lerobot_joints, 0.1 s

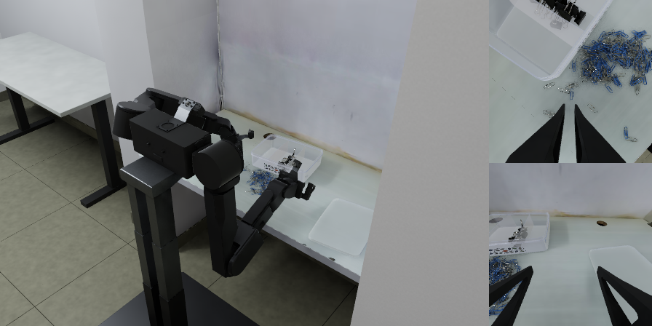R joints 1 5 -2 -113 -5 0 43, 443 -231 120, 93 0 -36, 0 -100 1, 99. L joints 67 -38 -94 91 74 7 -48, 482 122 68, 27 -33 -91, -76 -65 1, 15. Camera -818 -1002 1214, 63 53 -56, 65 -76 0
{"right_j1.pos": 1.5, "right_j2.pos": 5.3, "right_j3.pos": -1.9, "right_j4.pos": -113.4, "right_j5.pos": -5.1, "right_j6.pos": -0.2, "right_j7.pos": 43.0, "right_grip.pos": 99, "left_j1.pos": 67.4, "left_j2.pos": -38.1, "left_j3.pos": -93.7, "left_j4.pos": 91.2, "left_j5.pos": 73.9, "left_j6.pos": 6.6, "left_j7.pos": -47.9, "left_grip.pos": 15}

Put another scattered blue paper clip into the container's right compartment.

{"right_j1.pos": 1.5, "right_j2.pos": 5.3, "right_j3.pos": -1.9, "right_j4.pos": -113.4, "right_j5.pos": -5.1, "right_j6.pos": -0.2, "right_j7.pos": 43.0, "right_grip.pos": 99, "left_j1.pos": 66.3, "left_j2.pos": -36.6, "left_j3.pos": -95.1, "left_j4.pos": 88.2, "left_j5.pos": 72.2, "left_j6.pos": 4.7, "left_j7.pos": -46.5, "left_grip.pos": 15}
